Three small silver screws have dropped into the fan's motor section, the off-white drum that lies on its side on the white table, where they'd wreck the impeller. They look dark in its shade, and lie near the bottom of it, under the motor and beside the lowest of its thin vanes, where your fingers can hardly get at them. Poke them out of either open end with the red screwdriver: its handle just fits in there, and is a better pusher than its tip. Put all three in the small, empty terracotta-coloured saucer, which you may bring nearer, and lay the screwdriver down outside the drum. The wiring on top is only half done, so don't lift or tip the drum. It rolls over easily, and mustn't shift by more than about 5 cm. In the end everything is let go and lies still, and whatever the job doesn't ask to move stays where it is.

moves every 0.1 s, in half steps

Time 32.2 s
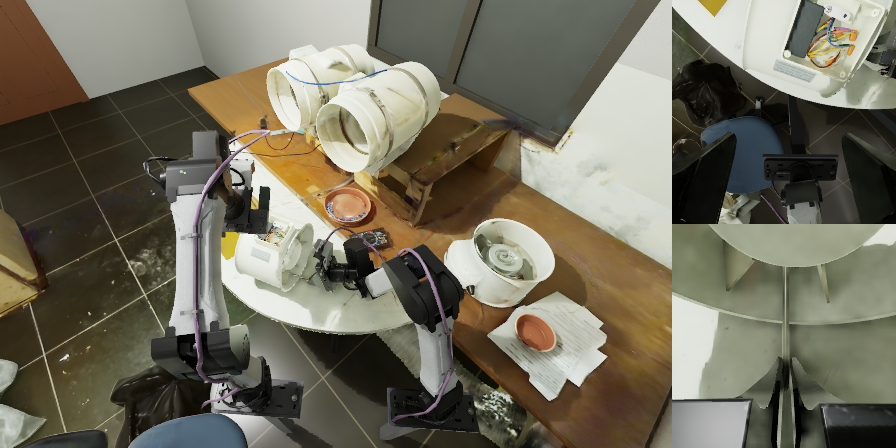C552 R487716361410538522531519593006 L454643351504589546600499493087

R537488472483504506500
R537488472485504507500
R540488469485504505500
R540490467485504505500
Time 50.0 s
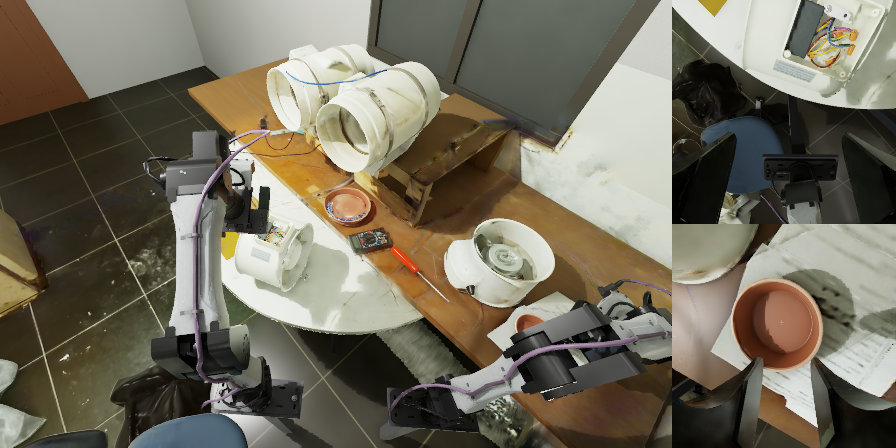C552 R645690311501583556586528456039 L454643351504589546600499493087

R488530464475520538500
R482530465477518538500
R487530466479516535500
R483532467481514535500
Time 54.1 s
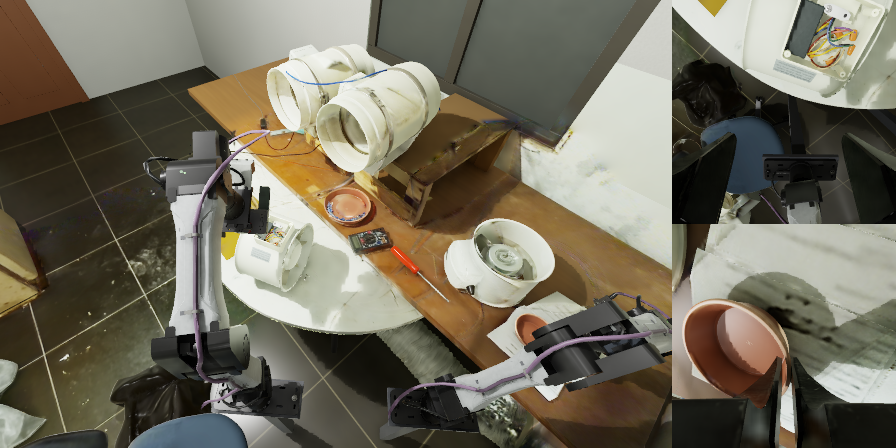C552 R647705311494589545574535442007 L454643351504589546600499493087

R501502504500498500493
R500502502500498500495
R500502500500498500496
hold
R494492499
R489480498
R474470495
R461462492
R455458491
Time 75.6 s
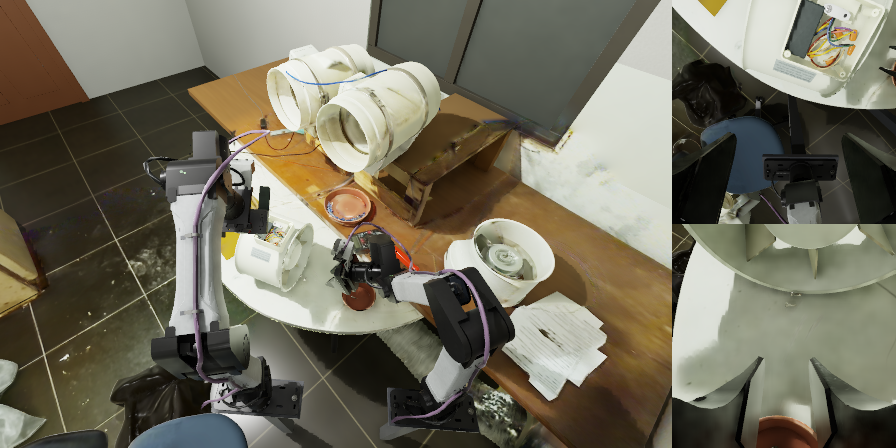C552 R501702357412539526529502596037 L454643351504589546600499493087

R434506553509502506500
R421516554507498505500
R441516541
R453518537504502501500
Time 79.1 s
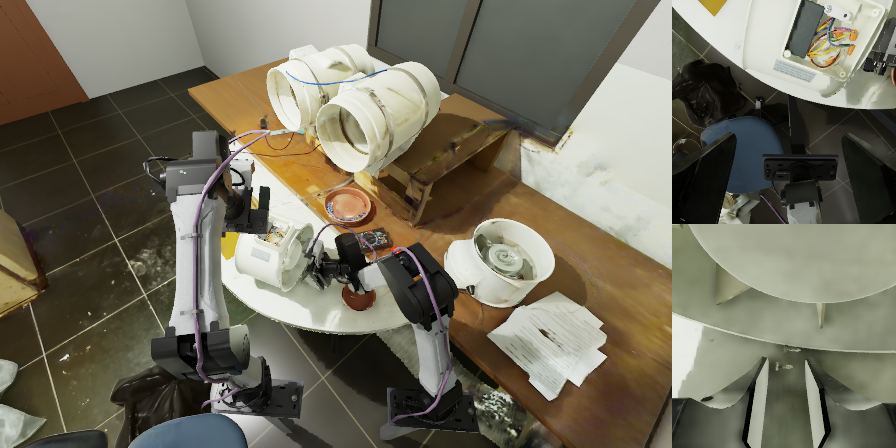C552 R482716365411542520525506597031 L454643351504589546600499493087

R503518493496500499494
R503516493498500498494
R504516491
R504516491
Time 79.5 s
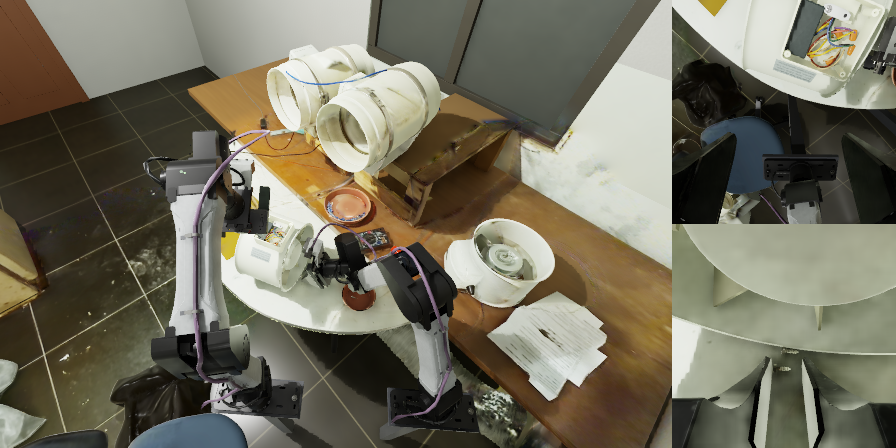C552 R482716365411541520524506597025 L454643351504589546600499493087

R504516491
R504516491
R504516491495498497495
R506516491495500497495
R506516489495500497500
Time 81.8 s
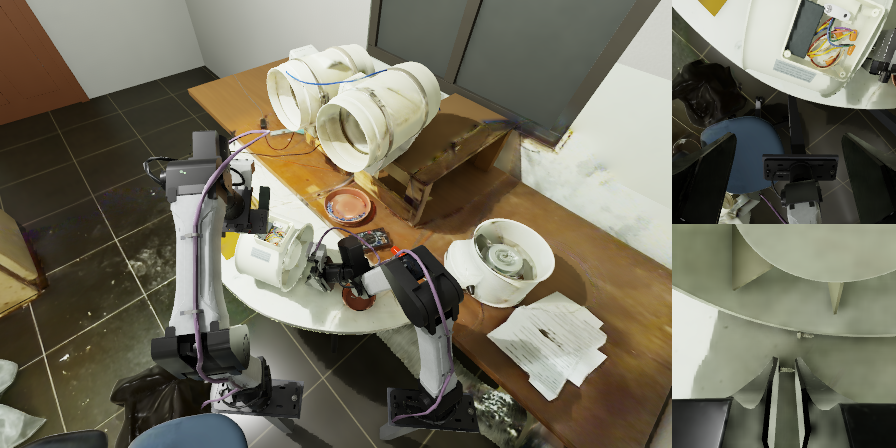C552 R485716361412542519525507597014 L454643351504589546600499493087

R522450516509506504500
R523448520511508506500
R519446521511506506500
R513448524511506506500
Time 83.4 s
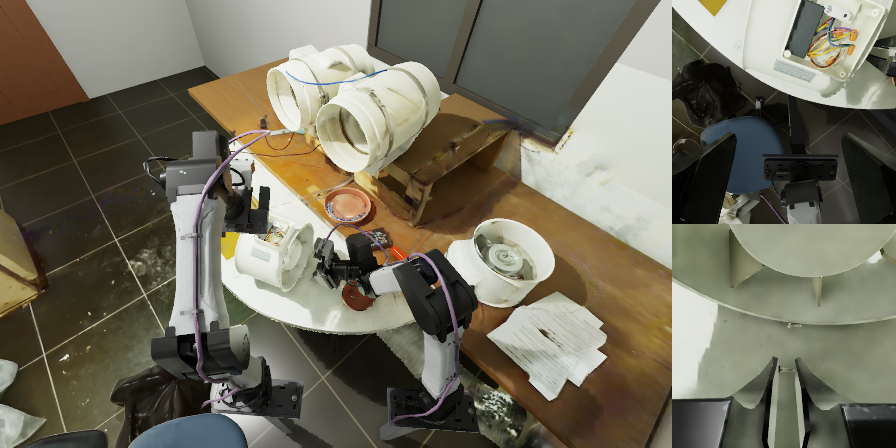C552 R489710362412541524528505596014 L454643351504589546600499493087

R495492507
R495494505
R497496503
R497498503
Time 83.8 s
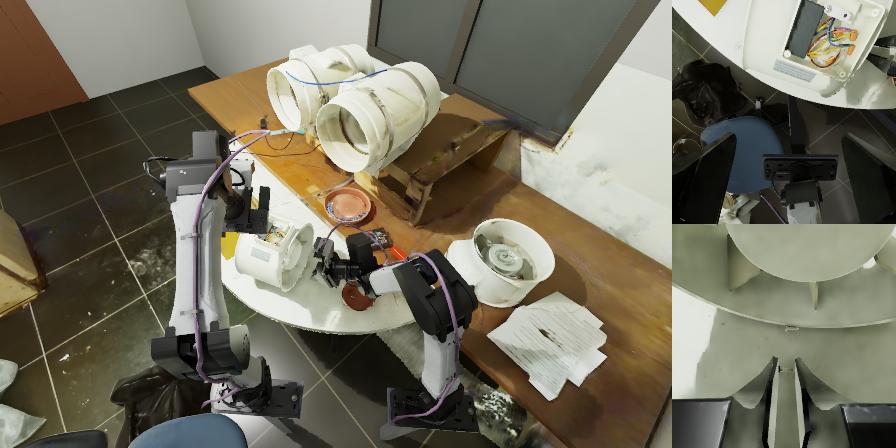C552 R489710363412540524528504596014 L454643351504589546600499493087

hold
hold
hold
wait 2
R527500482499496496500
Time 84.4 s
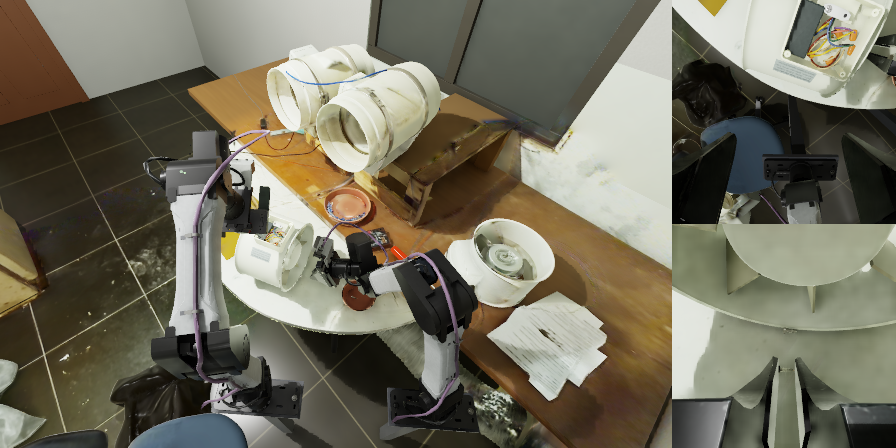C552 R489709363412540525528503596014 L454643351504589546600499493087

R550496465498492492500
R567496451497490488500
R583502437491492488500
R587512428487492486500
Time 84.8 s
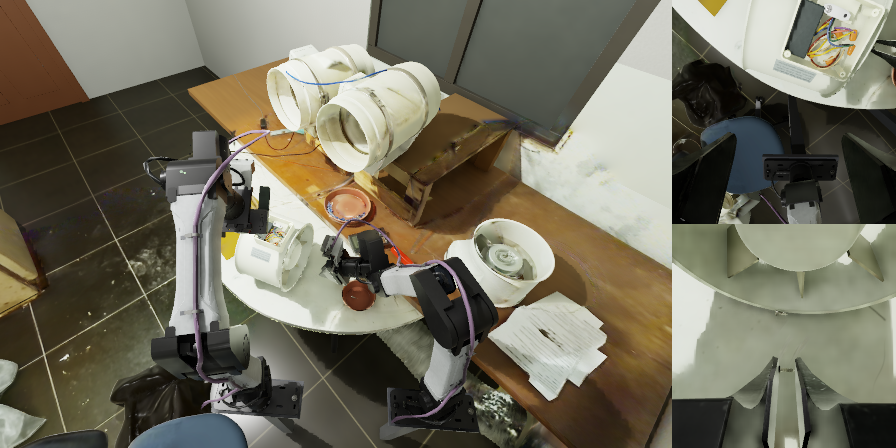C552 R498703362413541527528496596014 L454643351504589546600499493087

R580522426483494485500
R583520429481496486500
R585518431481498486500
R580520432481500488500
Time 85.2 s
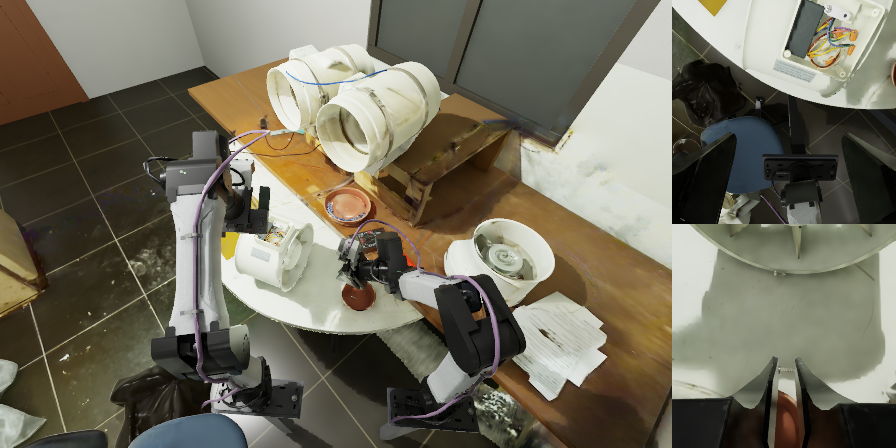C552 R510701358417546530531493595014 L454643351504589546600499493087

R575544439478504482500
R568566447477508478500
R546592449471506478500
R528604449469504480500
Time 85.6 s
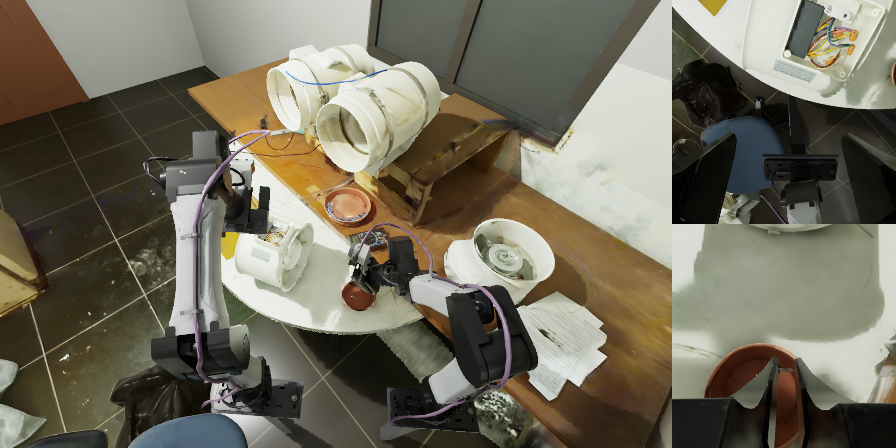C552 R519704356422553532534493594014 L454643351504589546600499493087

R512590452470500486514
R508578449472498492508
R502556451475496497505
R499544447476496501500
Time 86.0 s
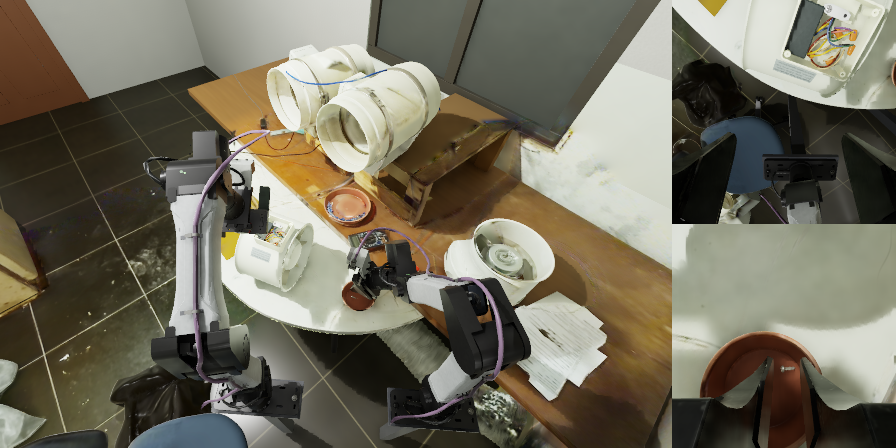C552 R520710354424557530535497594022 L454643351504589546600499493087

R492494465483498514500
R490444482491500526500
R470432502498504529515
R451434521504506530515
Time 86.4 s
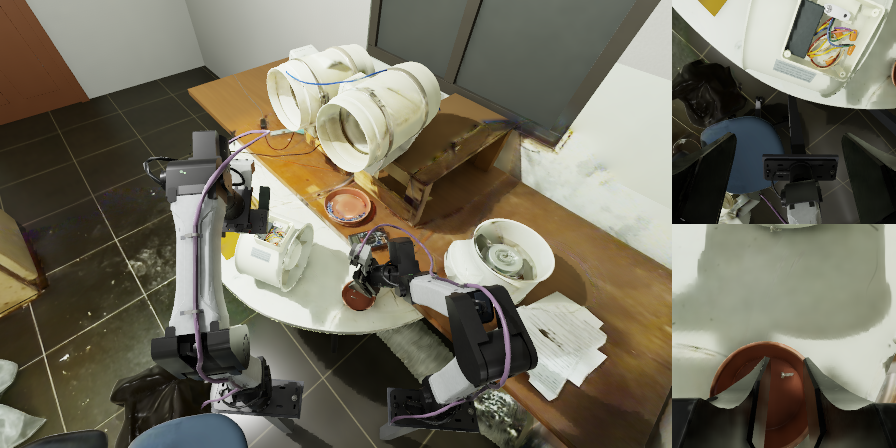C552 R518703356420551533536497593031 L454643351504589546600499493087

R436452534503508526510
R446470526500506520500
R439490529499506516500
R435512530497508515500
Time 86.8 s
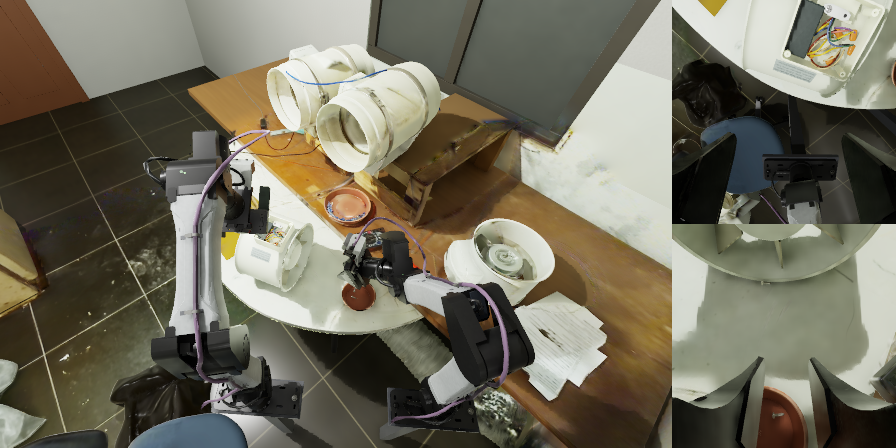C552 R509697361416541537538495592036 L454643351504589546600499493087

R419522534495508515500
R437518530496508511500
R437516530496508511500
R432520529496506511500
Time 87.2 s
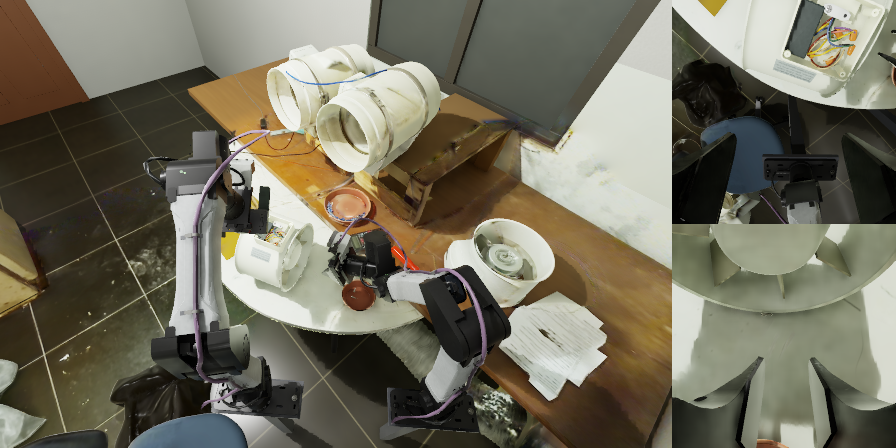C552 R498699365415537538539496592036 L454643351504589546600499493087

R421534525492504510500
R442534514489502506500
R451538510489502504500
R461538508490502502500
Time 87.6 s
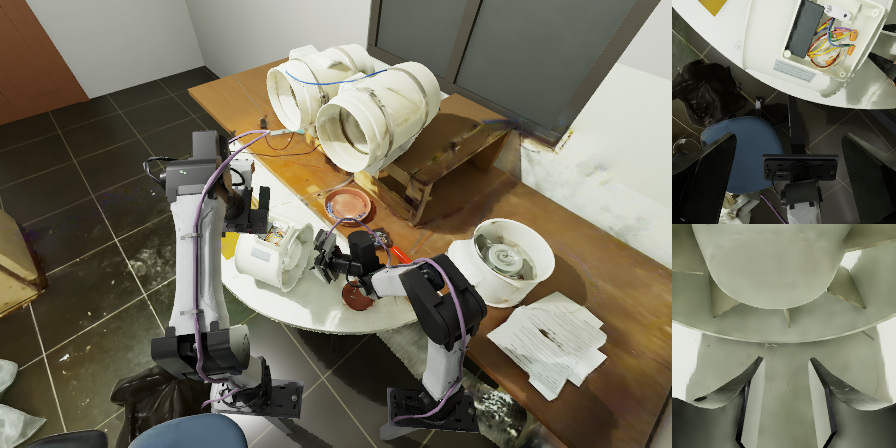C552 R488702368414534537538497592036 L454643351504589546600499493087

R458548503488500501500
R462550496487498499500
R471546496487498499500
R479538498489500498500
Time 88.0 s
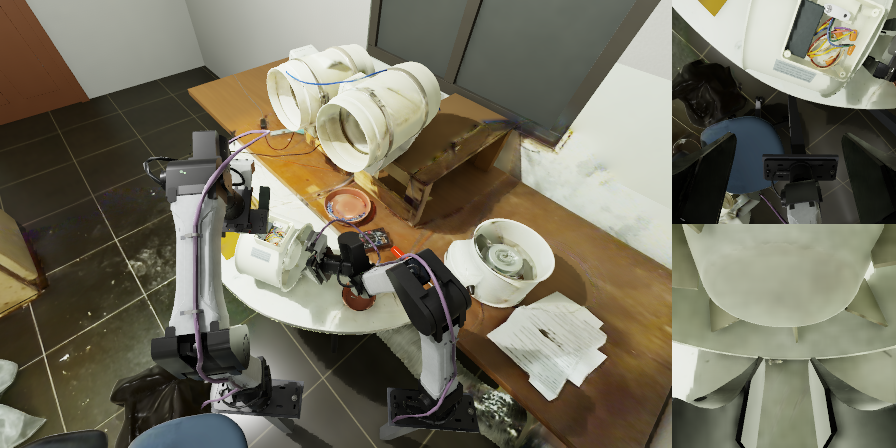C552 R483706368413535534536499593036 L454643351504589546600499493087

R485538497487500499500
R487540495487502497500
R488546492485500495500
R490548490485500495500
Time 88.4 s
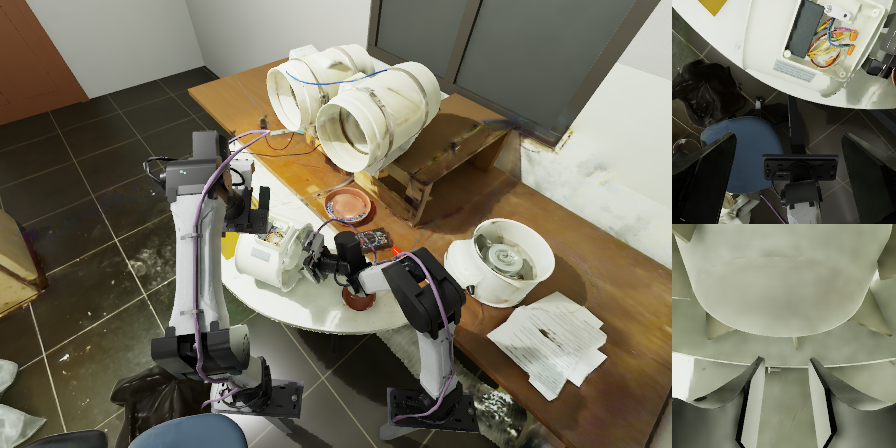C552 R481707369413535534536499593036 L454643351504589546600499493087

R491552488484500493500
R495552485482500494500
R497548484485500495500
R499544486485502495500
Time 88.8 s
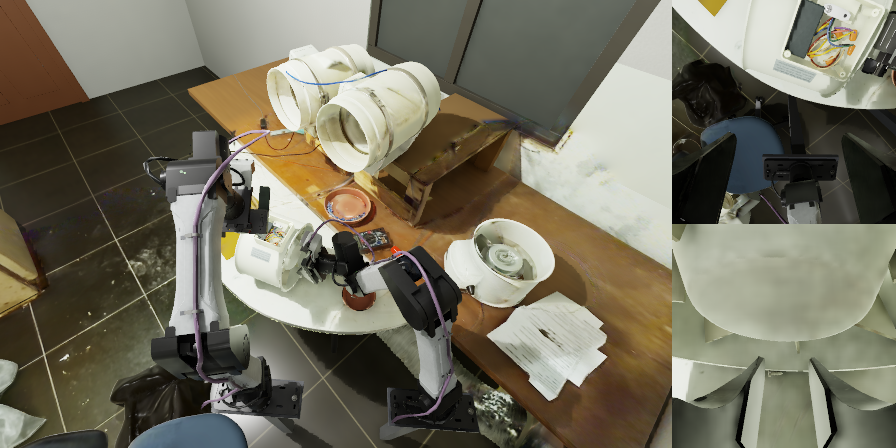C552 R480708369413536533535499594036 L454643351504589546600499493087

R501542485485502495500
R501540485485502495500
R501540485485502495500
R501534487487500495500
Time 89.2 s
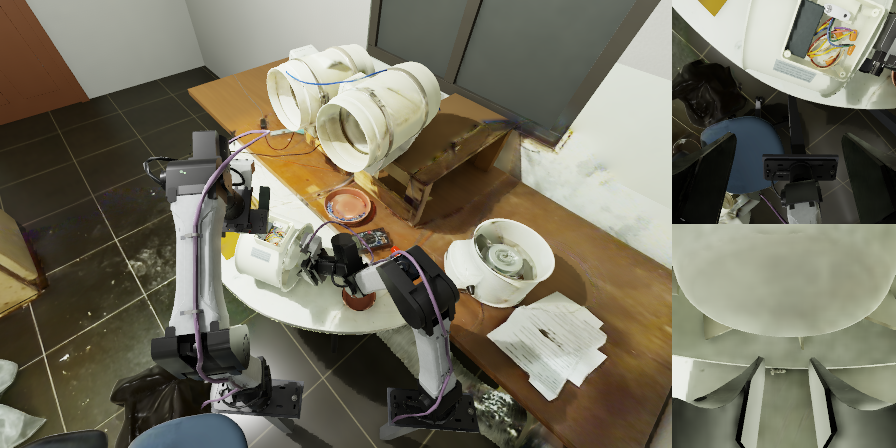C552 R480711368413538532536502593036 L454643351504589546600499493087

R502524491491500496500
R501510496
hold
hold
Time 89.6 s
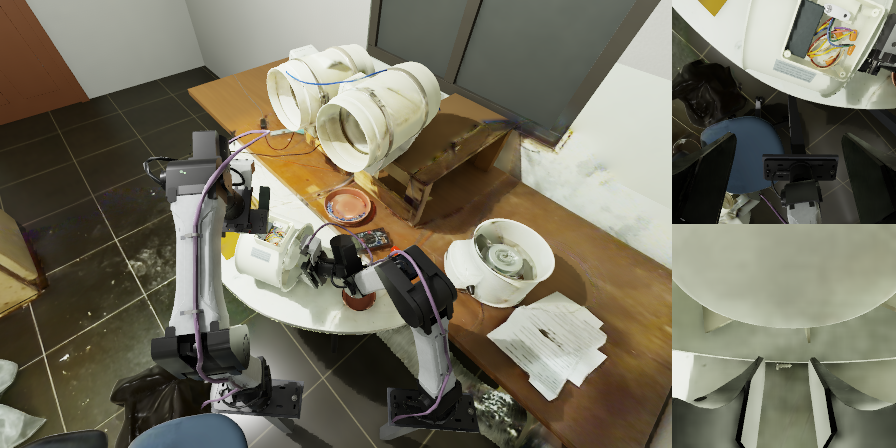C552 R480713367414540531536504593036 L454643351504589546600499493087

hold
R502506500498500500494
R502512498498500498494
R502516498498500498494
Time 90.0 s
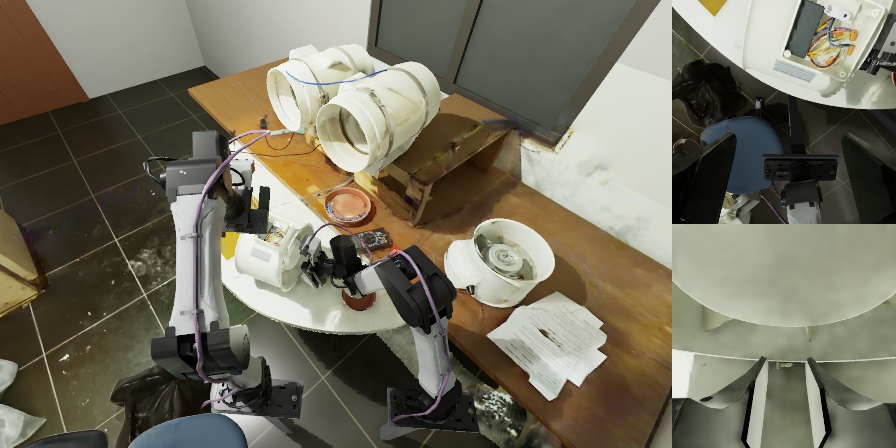C552 R480714367414541531536505593031 L454643351504589546600499493087

R503518497498500498500
R502512498
R500510498
R500514498498500498500
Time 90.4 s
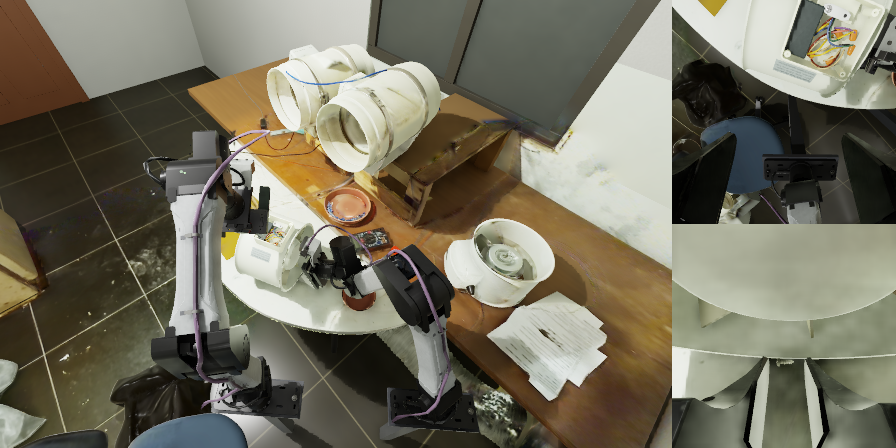C552 R480716367414542531536506593029 L454643351504589546600499493087

R498514498498500498494
R498514498498500498494
R497512497
R499512494
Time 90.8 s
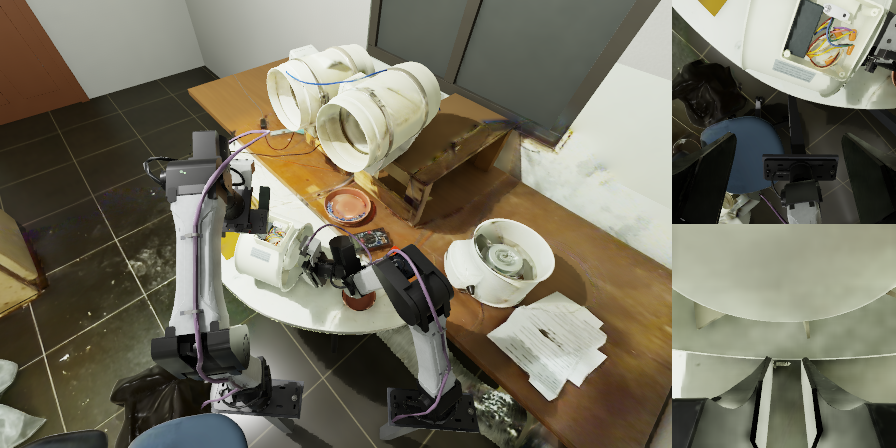C552 R480716368415542531537505593024 L454643351504589546600499493087

R498512492
R498512492
R498512492
R499512494
R498512492
R498512492
R497512495498498500504
R493512495
R491510496
R489510496500496500500
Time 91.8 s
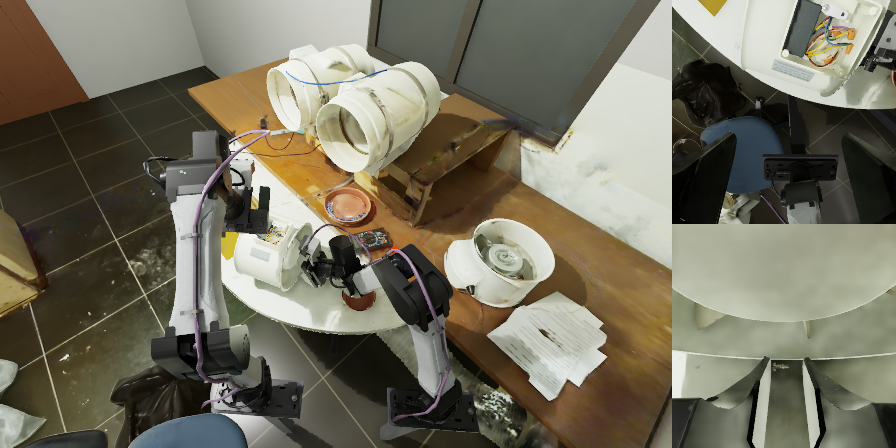C552 R480716368415541531537506593027 L454643351504589546600499493087

R489510496
R487510497
R489510494
R492510491
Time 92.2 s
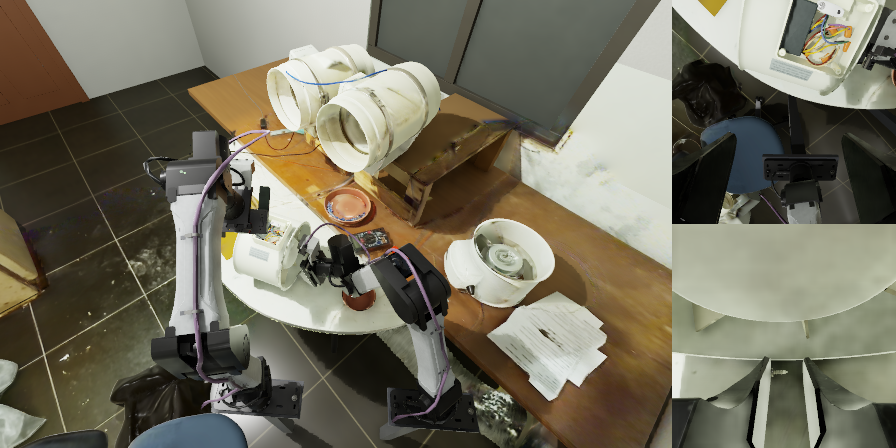C552 R479716369414541531537505593027 L454643351504589546600499493087

R494510489
R494510489
R494510491
R494510491
R494510489
R494510491
R498504490500496500505
R502498489500498500505
R506498489
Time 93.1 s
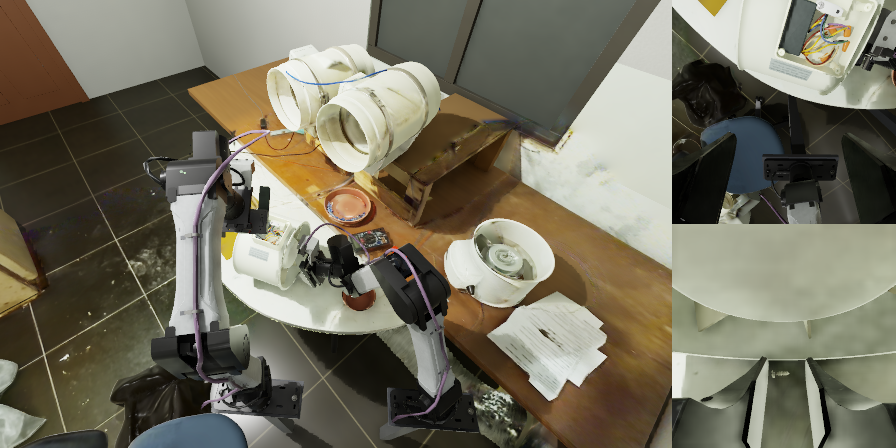C552 R478716369414541531536505593031 L454643351504589546600499493087

R510498490
R510498490
R510498488
R510498490
R510498490
R510498490
R510498490
R510498490
R508498490
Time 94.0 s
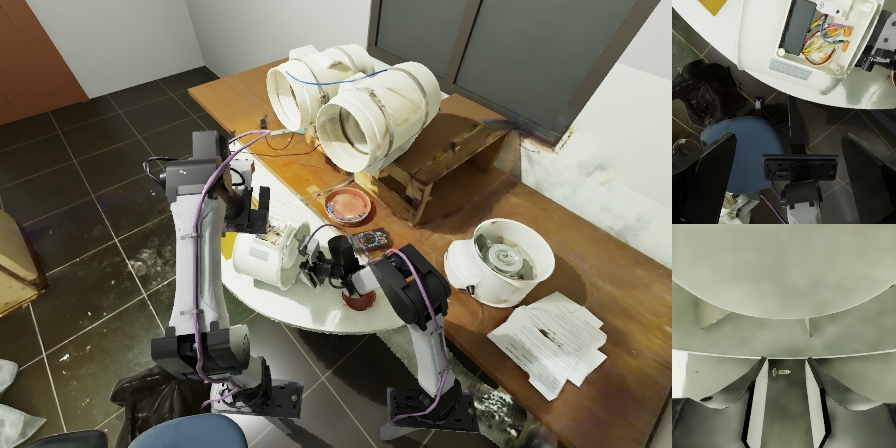C552 R479716368414540531536505593031 L454643351504589546600499493087

R509498492
R505498495
R503498495
hold
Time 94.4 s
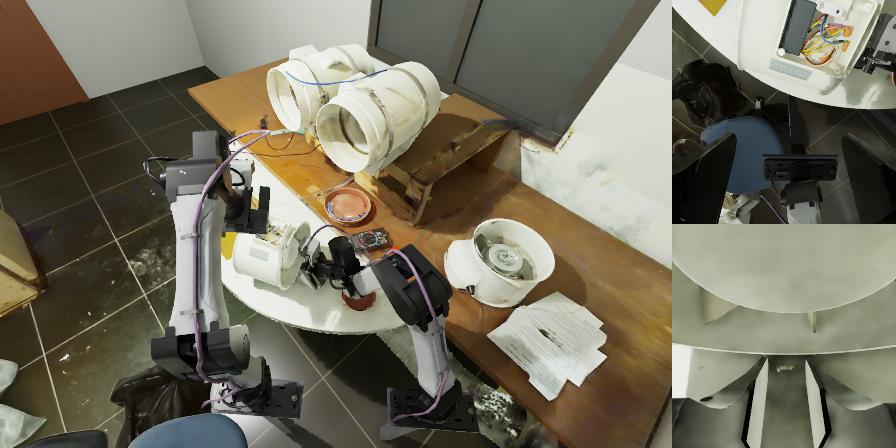C552 R479716367414541531536505593031 L454643351504589546600499493087

hold
hold
hold
hold
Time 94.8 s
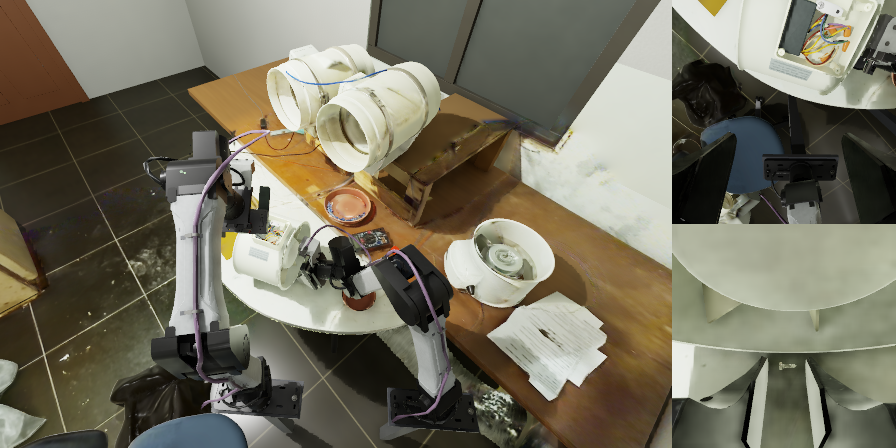C552 R479716367414541530536506593031 L454643351504589546600499493087

hold
R500502502500500500495
R500506500500500498495
R500510500498500498492
R500514498498500498495
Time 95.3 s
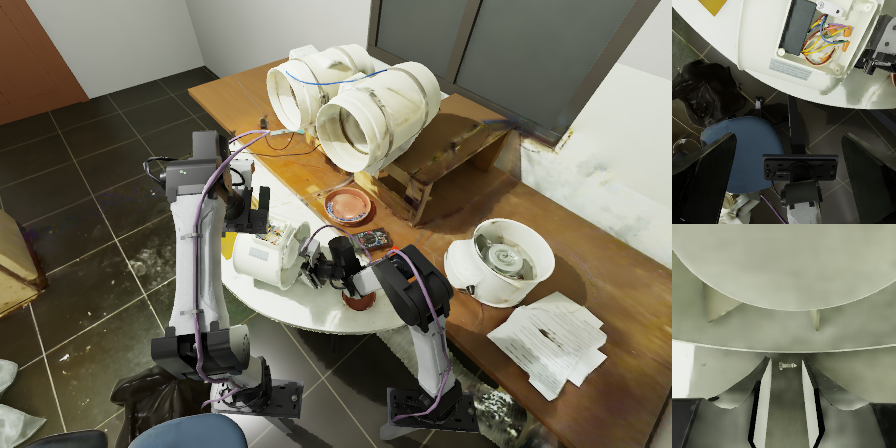C552 R479716367414541530535505593024 L454643351504589546600499493087

R502512500498500498492
R500512500498500498495
R500512500
R500512500
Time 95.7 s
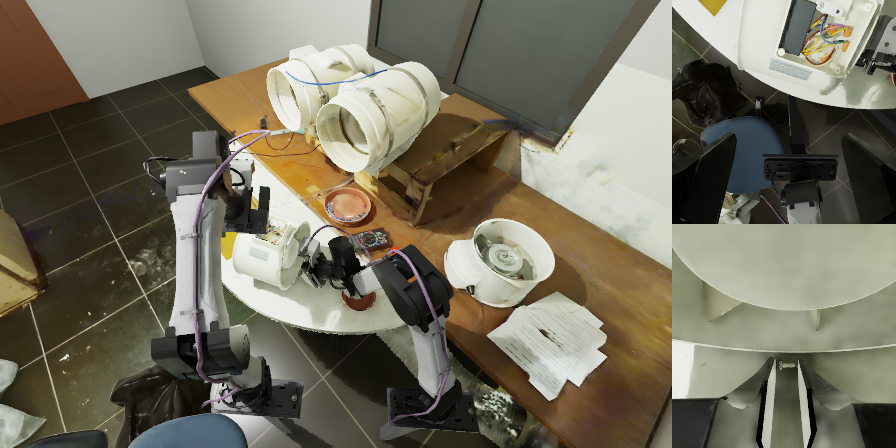C552 R479716367414541530535505593019 L454643351504589546600499493087

R500512500
R500512500
R500512500498500498494
R500512500498502498494
R500512500498502498491
R500510500498502498492
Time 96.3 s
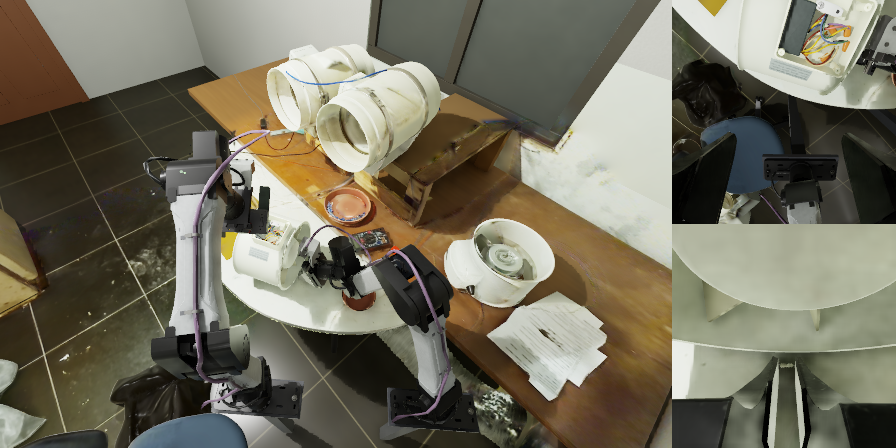C552 R479716367414542530535505593014 L454643351504589546600499493087

R502510502498502498492
R502510502498502498495
R502510502498502498504
R499490504502502502500
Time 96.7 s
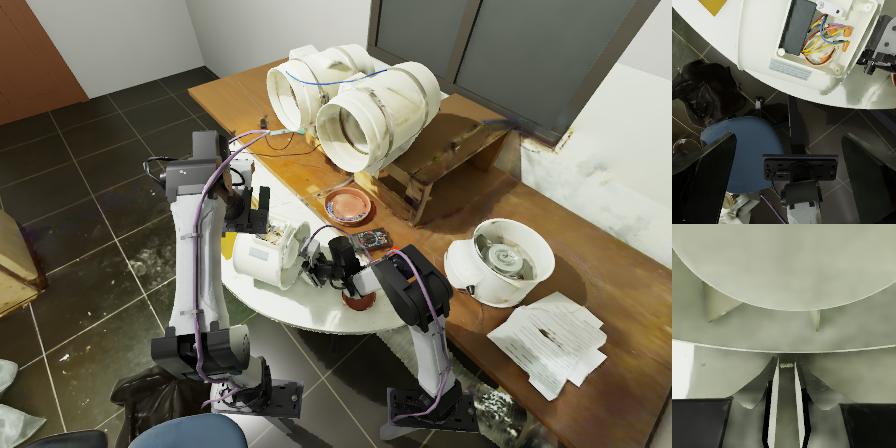C552 R479716367414541530535505594014 L454643351504589546600499493087

R497470507505502503500
R507466503505502503500
R516464499505504503500
R522462495505504503500
R525460493505504503500
R526458497505506503500
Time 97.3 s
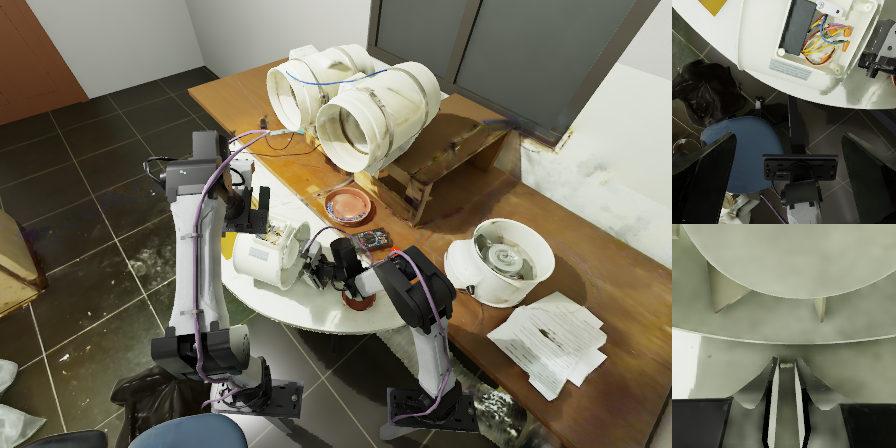C552 R481716365414542530535506593014 L454643351504589546600499493087

R524454499507506505500
R523452501507506505500
R521450502509506506500
R516450507509506506500
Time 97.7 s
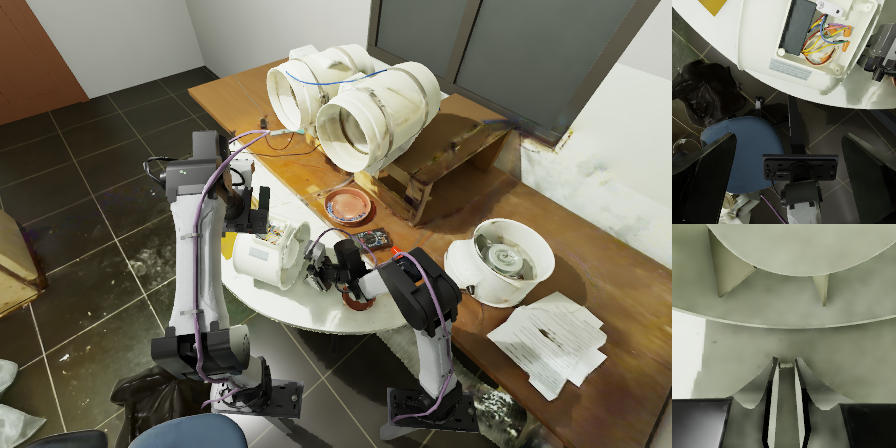C552 R484716363415544530537507593014 L454643351504589546600499493087

R510450510509504506500
R507450513512504508500
R505450513512504508500
R505450513512504508500
R505450513512504508500
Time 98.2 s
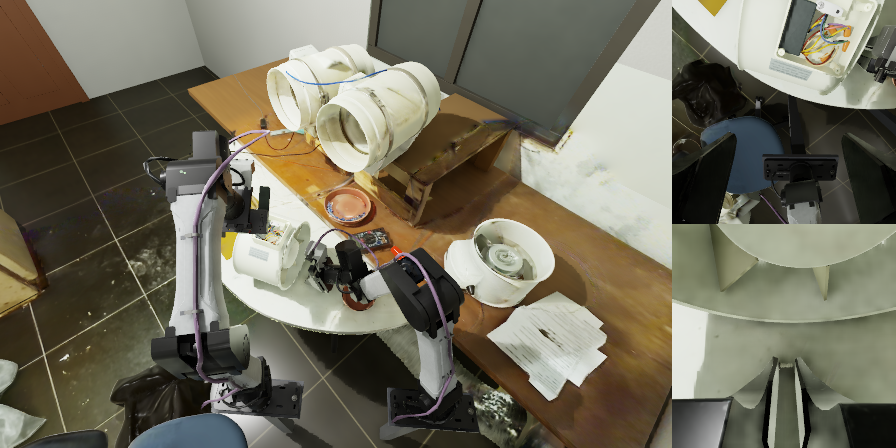C552 R485715362415544530537507593014 L454643351504589546600499493087

R501450516512504508500
R497458515511502506500
R496474511507502505500
R497490507
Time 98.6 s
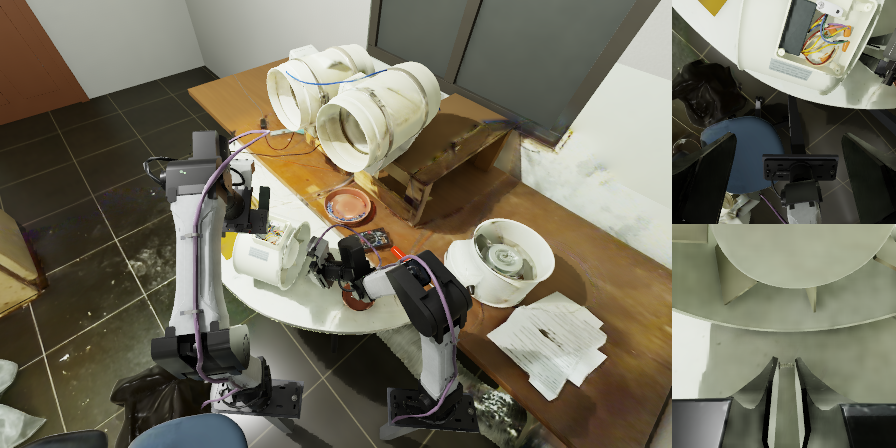C552 R485710364415541532538505593014 L454643351504589546600499493087

R497496507
R497496507
R499496504
R499498504
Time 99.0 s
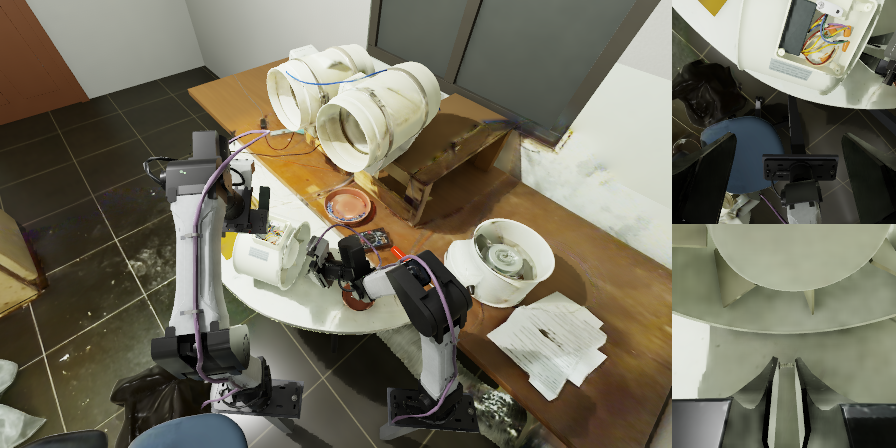C552 R485710364415540533538504592014 L454643351504589546600499493087

hold
hold
hold
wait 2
R522500479499492496500
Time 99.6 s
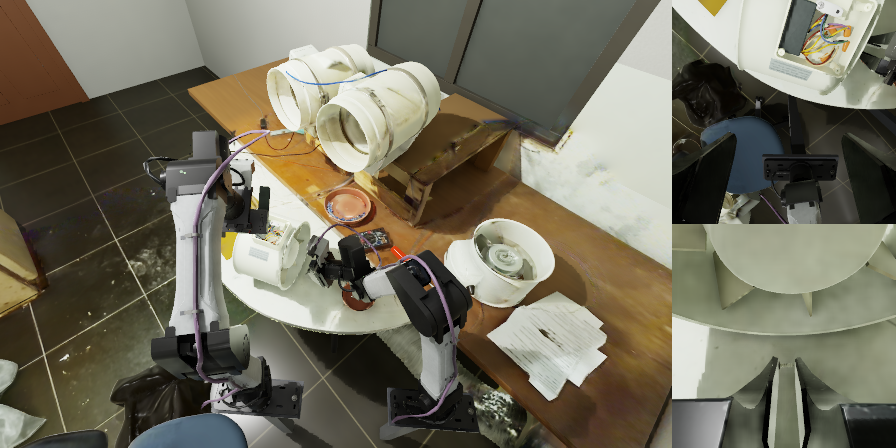C552 R485709364415539534538504592014 L454643351504589546600499493087

R544496458501482494500
R554494448500478492500
R562486444500476492500
R565490439498478490500
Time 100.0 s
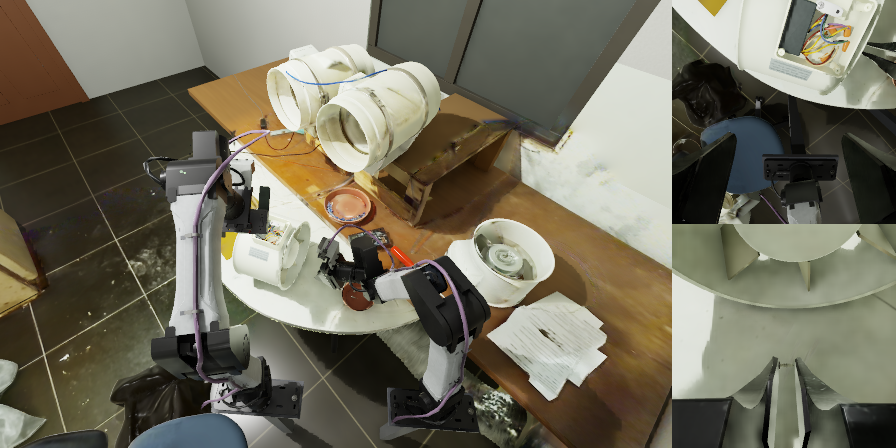C552 R494707361415541532536501593014 L454643351504589546600499493087

R559500440496480489500
R562502438494482489500
R566502437493482487500
R560506438492482490500
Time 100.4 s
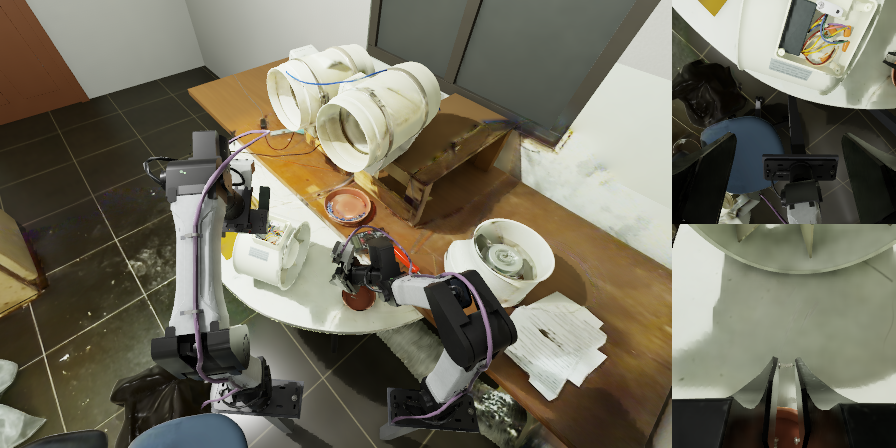C552 R505704356416545531534499594014 L454643351504589546600499493087

R563504442491486488500
R569508440491488488500
R559510442489488488500
R554536454486494484500
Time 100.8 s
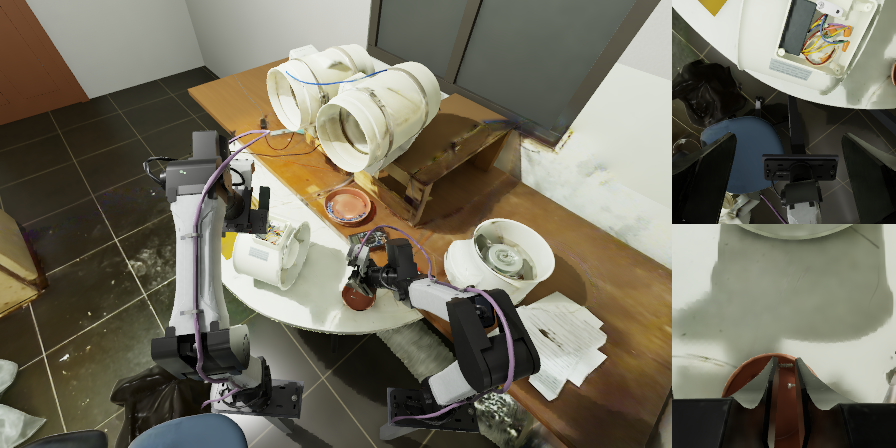C552 R516702353419549532535496594014 L454643351504589546600499493087

R543566462481498479500
R531564465480498482500
R518570468480498484500
R504572469481496486500
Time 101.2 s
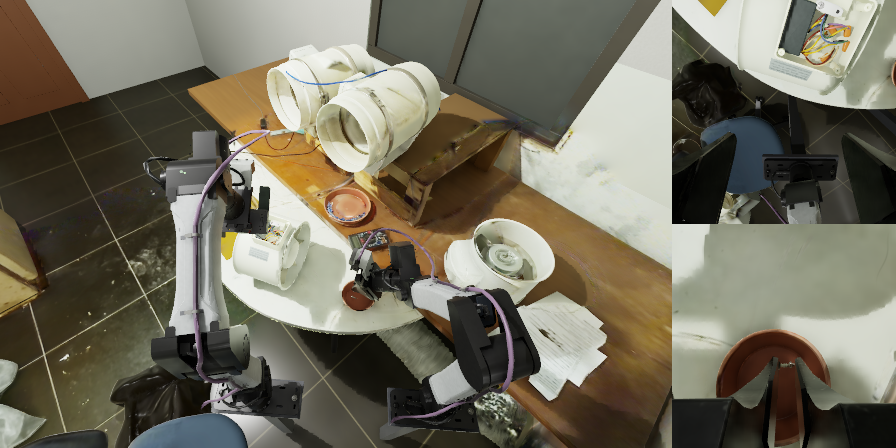C552 R520707352423556531536498593014 L454643351504589546600499493087

R499566465481494490514
R497550468484494493508
R491532469487492499500
R487524470488490503500
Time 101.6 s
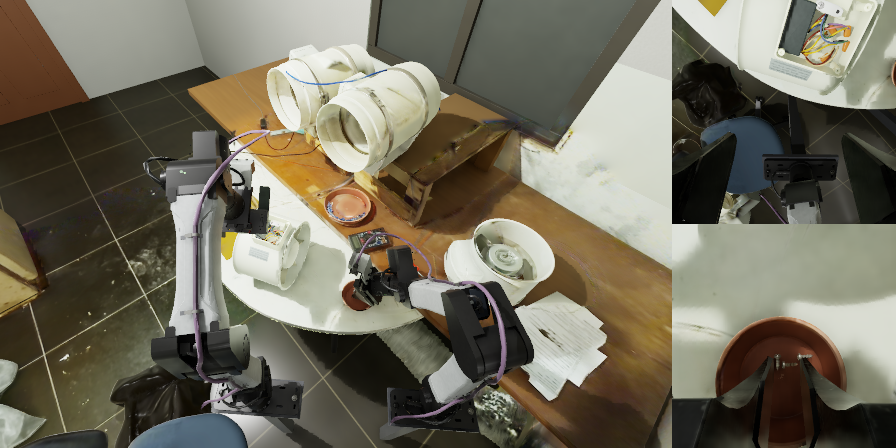C552 R521712350425559529537501593022 L454643351504589546600499493087

R484484475492490512500
R482442481496488521500
R490418482498490521529
R502406479499494516529
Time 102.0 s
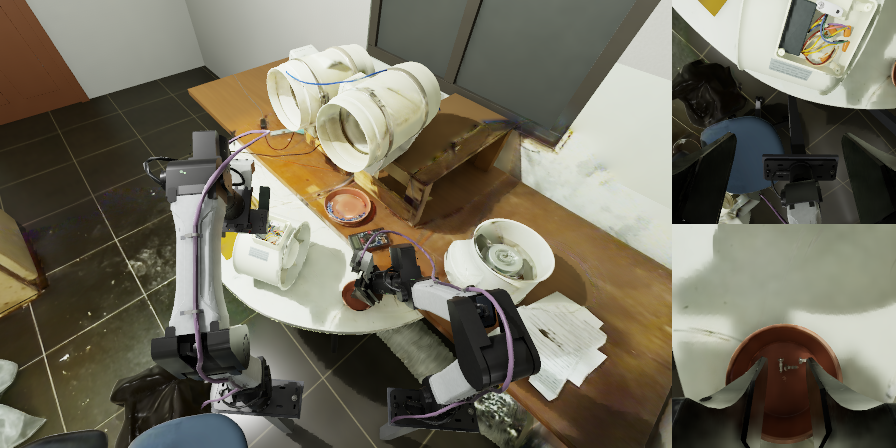C552 R521705350421554530535500594041 L454643351504589546600499493087

R518416480495500503518
R531430475488504492500
R536438468483504487500
R541442463481504486500
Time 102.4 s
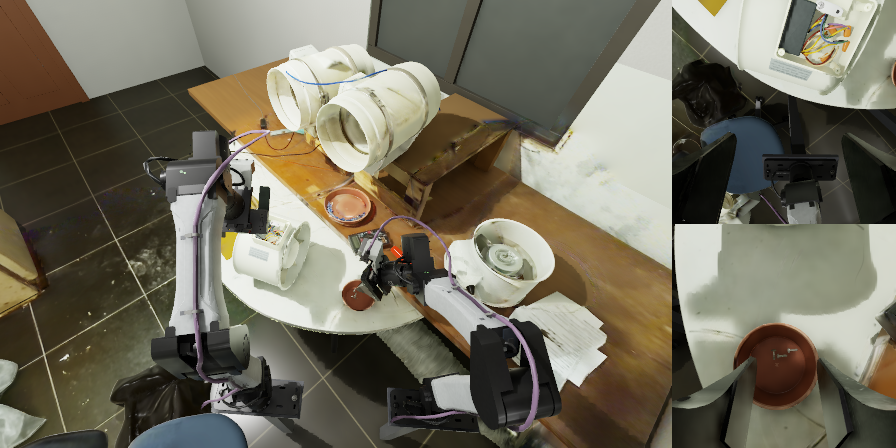C552 R524693350423554534539498592050 L454643351504589546600499493087

R529466465483502487500
R518488468484498491500
R506508470487496495500
R504506479489496496500
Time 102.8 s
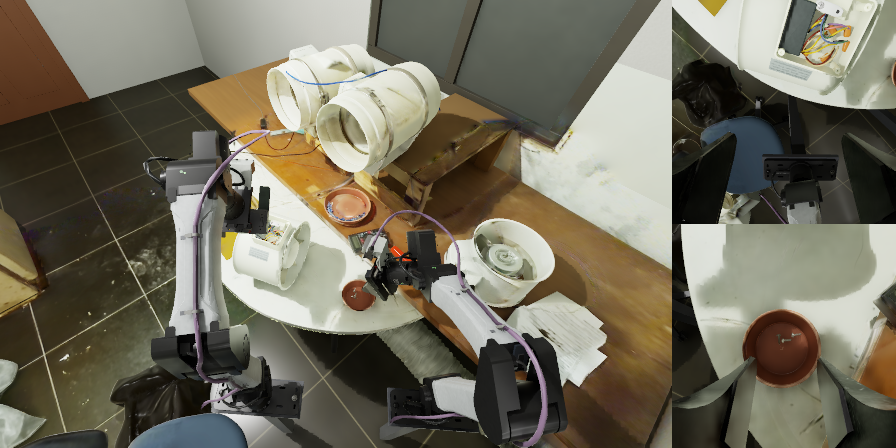C552 R528689348426558533541501591050 L454643351504589546600499493087

R501500485493496497500
R501500487493494497500
R500498492496496499500
R499496496
